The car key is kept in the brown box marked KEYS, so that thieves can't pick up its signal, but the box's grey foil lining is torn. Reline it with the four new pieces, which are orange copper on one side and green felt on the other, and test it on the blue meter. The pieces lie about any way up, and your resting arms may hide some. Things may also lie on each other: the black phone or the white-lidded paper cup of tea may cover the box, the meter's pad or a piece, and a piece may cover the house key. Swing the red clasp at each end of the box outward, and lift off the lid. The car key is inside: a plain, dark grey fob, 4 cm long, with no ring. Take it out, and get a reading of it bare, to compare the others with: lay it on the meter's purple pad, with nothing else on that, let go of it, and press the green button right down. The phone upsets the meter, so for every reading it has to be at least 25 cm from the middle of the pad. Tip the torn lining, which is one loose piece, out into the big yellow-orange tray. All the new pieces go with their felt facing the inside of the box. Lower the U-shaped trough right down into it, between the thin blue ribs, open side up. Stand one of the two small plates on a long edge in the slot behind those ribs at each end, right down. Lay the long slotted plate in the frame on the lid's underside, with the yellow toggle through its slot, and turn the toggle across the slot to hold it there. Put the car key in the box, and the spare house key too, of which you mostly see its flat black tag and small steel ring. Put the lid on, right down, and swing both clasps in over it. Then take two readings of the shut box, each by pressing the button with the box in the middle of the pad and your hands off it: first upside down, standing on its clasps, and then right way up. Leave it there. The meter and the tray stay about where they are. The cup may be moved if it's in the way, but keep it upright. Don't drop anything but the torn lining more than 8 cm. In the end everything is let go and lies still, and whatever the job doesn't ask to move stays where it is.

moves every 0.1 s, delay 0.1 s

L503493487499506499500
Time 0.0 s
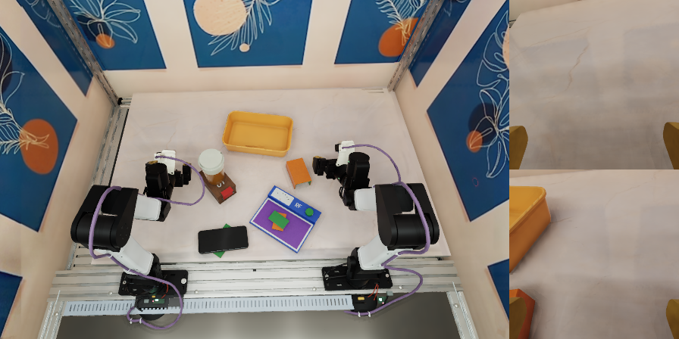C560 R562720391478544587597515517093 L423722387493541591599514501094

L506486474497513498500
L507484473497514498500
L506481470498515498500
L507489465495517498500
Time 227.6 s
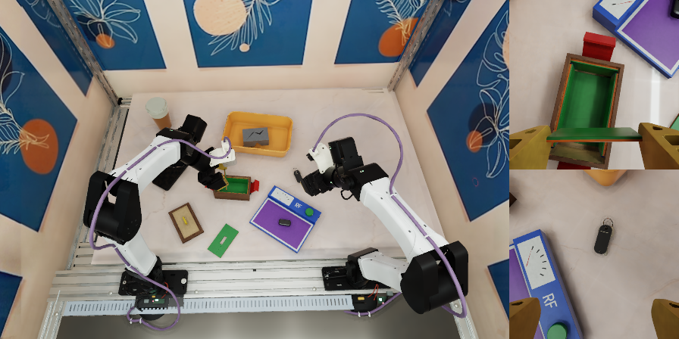C560 R544703361470583548584500554074 L473710365558581501509495401060

L478506511524514500490
L482512505513507501490
L491506503508504500490
L496497506507502499490
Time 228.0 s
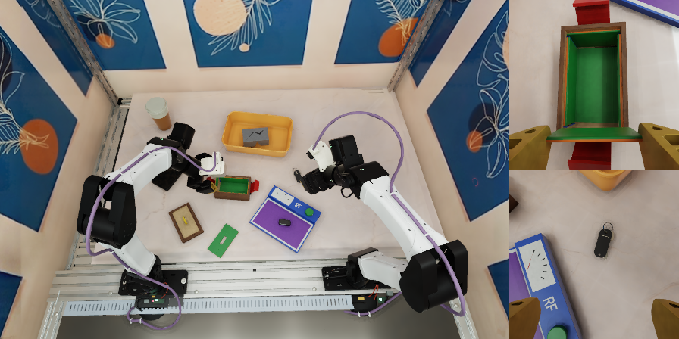C560 R544702362469582548584500554074 L466716365558582505494511401060

L498492509507500499490
L498491509506499499490
L498492507505499499490
L498492507505499499490
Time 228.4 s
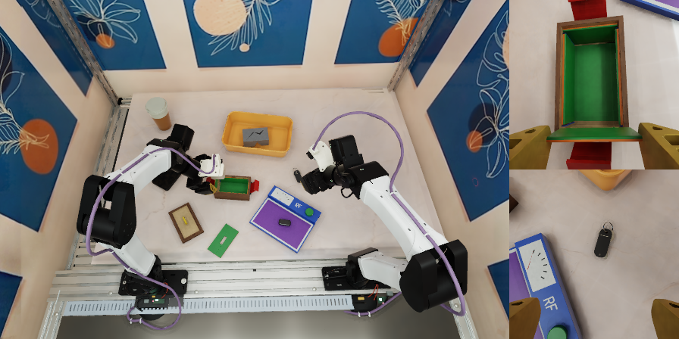C560 R544702362469582548584500555074 L466717365558581506492513401060

L498492506504499499490
L499493504503499499490
L500495502
L500498501
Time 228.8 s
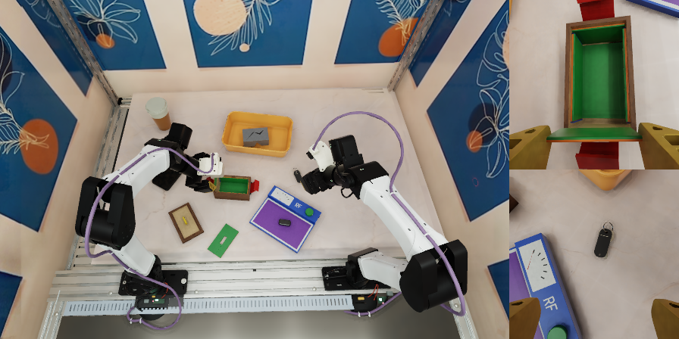C560 R544702362469582548584500555074 L465715367558581509493516402060

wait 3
L501503500
L501506500498501501490
L501509500497501501490
L501510500497501501490
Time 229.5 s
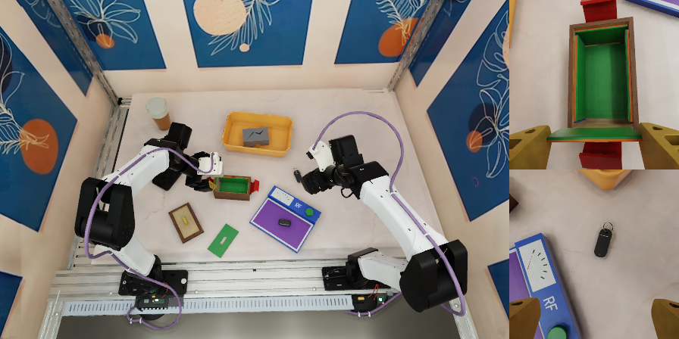C560 R544702362469582548584500555074 L465715367559580510493517402060

L501513500496501501490
L501515500495501502490
L501515500495501502490
L501513500496501501490
L501510501497501501490
L501510500497501501490
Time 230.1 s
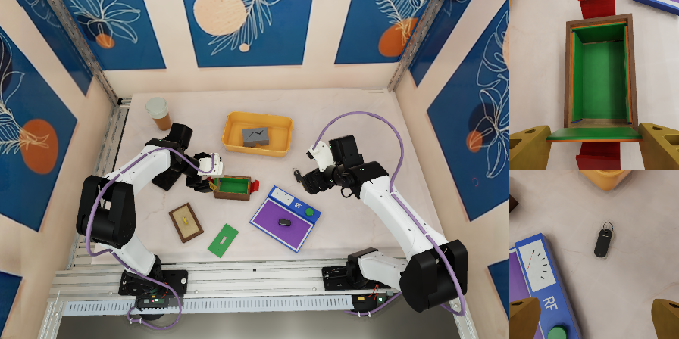C560 R544702362469582548584500555074 L465716367558581509493516402060

L501510500497501501490
L501509501497501501490
L501508501
L501503501
L502499501
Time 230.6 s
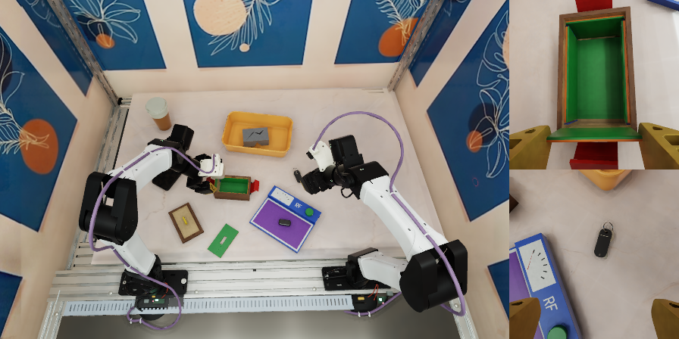C560 R544702362469582548584500555074 L465719367557582506492513401060

L502498501
L501498501
L501498502
L501498501
hold
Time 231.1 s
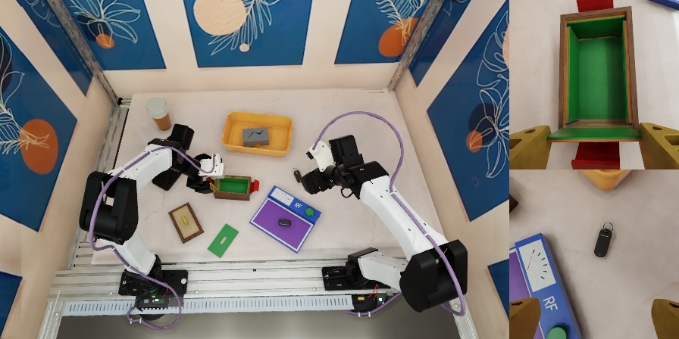C560 R544702362469582548584500555074 L465719367558581506492513401060

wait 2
L499501497
L499501495
L498501494
L498501493
L498502493
L498503493498500500490
L498504493
L499506493497500501490
L499508493496500501490
L499510494496500501490
L498512496495500501490
L499512496495500501490
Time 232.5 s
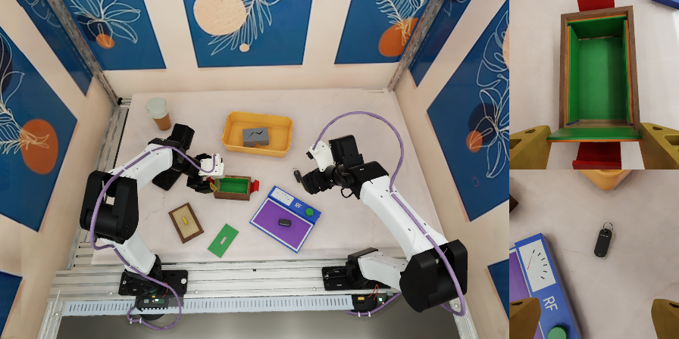C560 R544702362469582548584500555074 L465719367557582506492512401060

L499509497497500501490
L500505497
L500502498
L499502498
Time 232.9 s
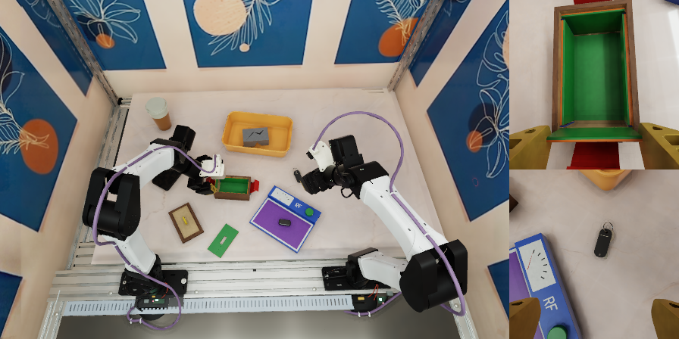C560 R544702362469582548584500555074 L465722367557582504492510401060

L499502497
L499502497
L499502497
L499502498
L499502498
L499502498
L499502498
L499502498
L499502498
L499503499497500500490
L500505499495500500490
L501506501494500500490
L502505501493500500490
L502501502493500500490
L502499503493500499490
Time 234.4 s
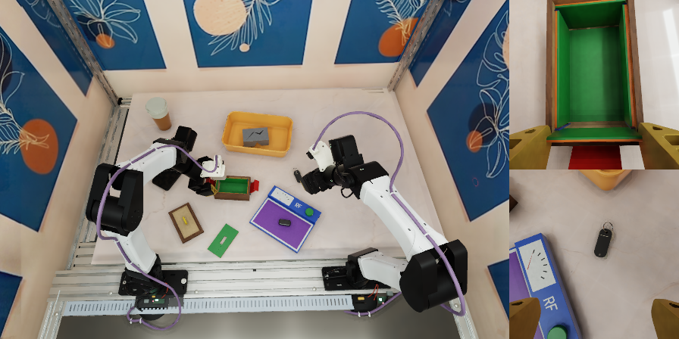C560 R544702362469582548584500555074 L465725367556583500492505400060

L502497502495500499490
L502496502496500498490
L502496501498500498490
L502496501
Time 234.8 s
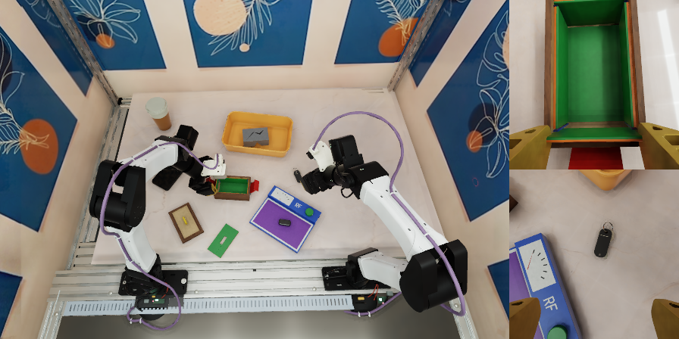C560 R544702362469582548584500555074 L465725367555583497492502400060

L502496501498500498514
L501496501498500498514
L501496501498500498510
L501496500
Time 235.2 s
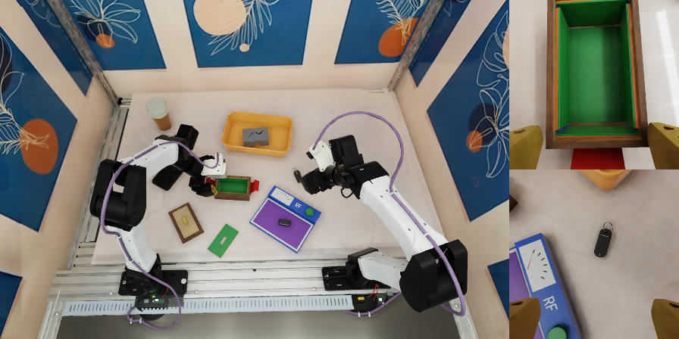C560 R544702362469582548584500555074 L466725368556583496492501400072

L500497499
hold
hold
hold
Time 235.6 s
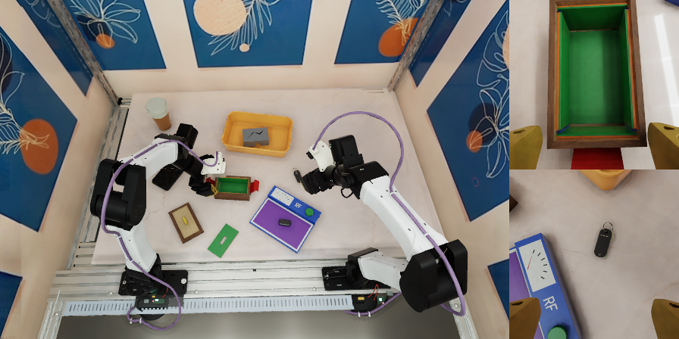C560 R544702362469582548584500554074 L466724367557582495492500400073

L498491501
L497482501
L496476501
L495473499
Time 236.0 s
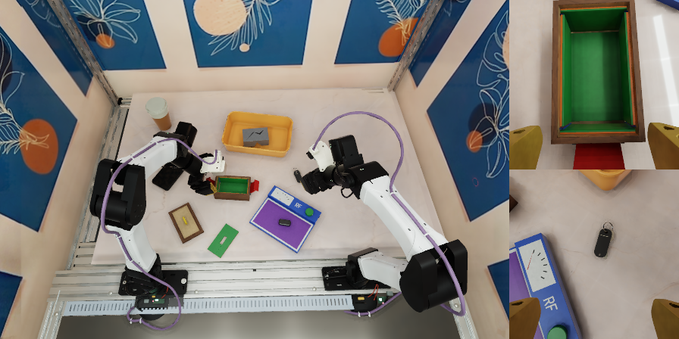C560 R544702362469582548584500554074 L465722368557582495492499400073

L496479496
L497484496
L499488496
L500488498
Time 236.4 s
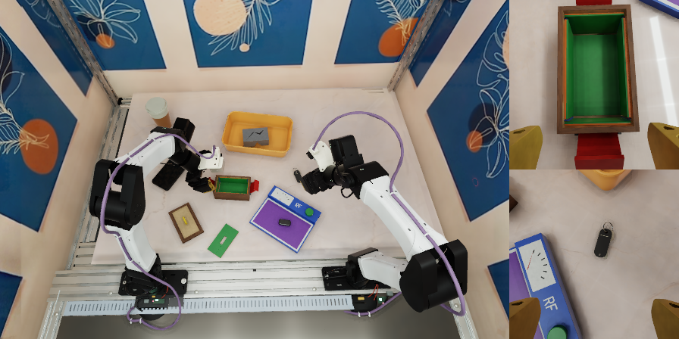C560 R544702362469582548584500554074 L464719368556582493492497400073

L500488499504500500500
L500488500504500500500
L500489500504500500500
L500494500
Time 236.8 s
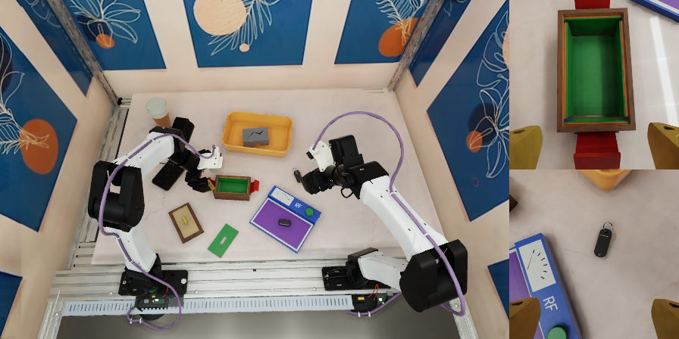C560 R544702362469582548584500554074 L464717368556582494492499400073

hold
hold
L500502500
L500502499
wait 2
L499502500
L499502500
L499502500
hold
L498493496498483504500
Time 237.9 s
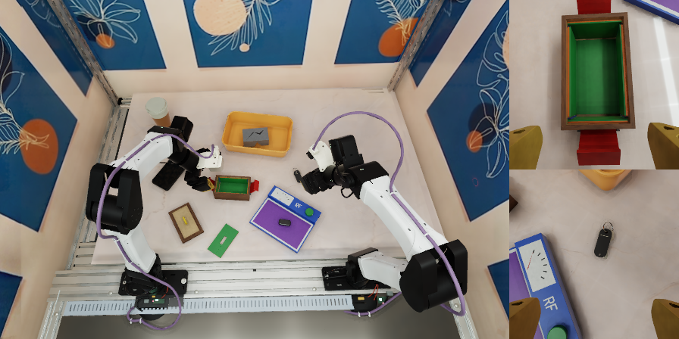C560 R544702362469582548584500554074 L464716368556582496492501400073

L497484493497466508500
L500484482496460509500
L504487478497461509500
L504500477495463509500
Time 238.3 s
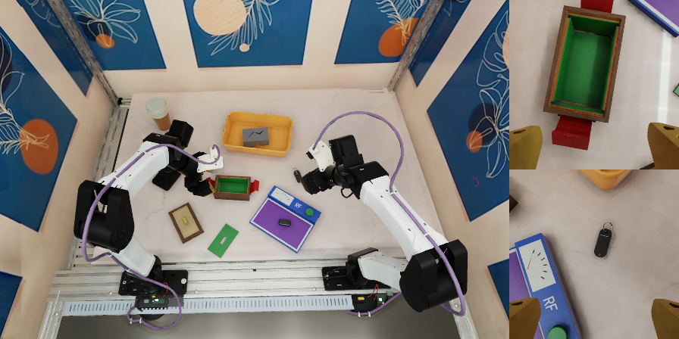C560 R544702362469582548584500554074 L463711361549587506517497401073

L502509476493463509500
L502512477494463509500
L502511478496464509500
L504511479498464508500
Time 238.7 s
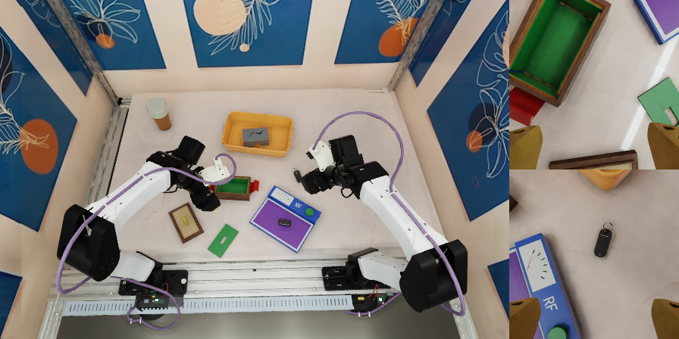C560 R544702362469582548584500554074 L465712348536593511546493411073

L505512479498464508500
L506515479498464507500
L506516479499464507500
L508519476498466506500
